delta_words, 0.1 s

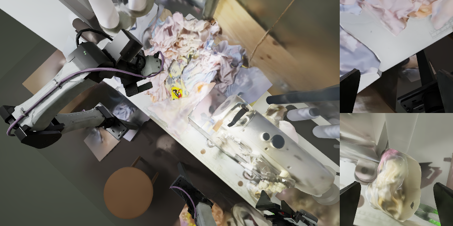R 430 674 -261, 39 49 78, 90 -1 -44, 82. L -124 601 210, 37 92 14, 25 5 -97, 87. Camera 806, 1 99 13, 100 -1 0

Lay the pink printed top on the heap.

R left 12 down 17 away 13 tipaway 7 tipright 2 close 1 L right 13 down 15 near 21 tipaway 1 cw 11 tipright 2
